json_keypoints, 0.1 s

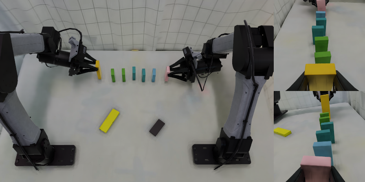R 319 -148 67, -9 99 -14, 99 7 -14, 30. L 325 153 102, 1 -92 -39, -100 -1 1, 30. Camera -91 4 738, 43 -2 -90, -1 -100 2
{"right": {"points": [328.8, -266.7, 84.3, 293.7, -150.0, 71.0, 343.4, -146.6, 63.9]}, "left": {"points": [324.5, 264.2, 148.0, 300.3, 153.2, 101.9, 350.4, 153.7, 101.6]}}

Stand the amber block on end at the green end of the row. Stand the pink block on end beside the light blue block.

{"right": {"points": [334.7, -263.0, 78.8, 315.6, -145.1, 63.5, 335.5, -143.7, 62.5]}, "left": {"points": [324.9, 259.4, 140.2, 314.6, 146.6, 99.4, 334.6, 146.6, 99.3]}}
